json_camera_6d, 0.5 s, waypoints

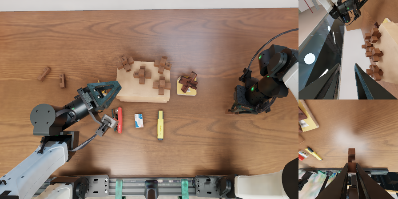R 298 36 599, -16 47 87, 96 27 3, 17. L -94 -38 497, 85 -53 8, 0 14 99, 35. Camera 705, -1 -25 -97
{"right": {"position": [0.298, 0.036, 0.599], "rotation": [0.223, -0.840, 0.494, 0.961, 0.274, 0.032], "gripper": 0.017}, "left": {"position": [-0.094, -0.038, 0.497], "rotation": [0.532, 0.839, -0.117, -0.002, 0.139, 0.990], "gripper": 0.035}}

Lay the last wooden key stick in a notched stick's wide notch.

{"right": {"position": [0.291, 0.088, 0.616], "rotation": [0.234, -0.754, 0.614, 0.967, 0.246, -0.066], "gripper": 0.000}, "left": {"position": [-0.094, -0.038, 0.497], "rotation": [0.532, 0.839, -0.115, -0.003, 0.138, 0.990], "gripper": 0.036}}
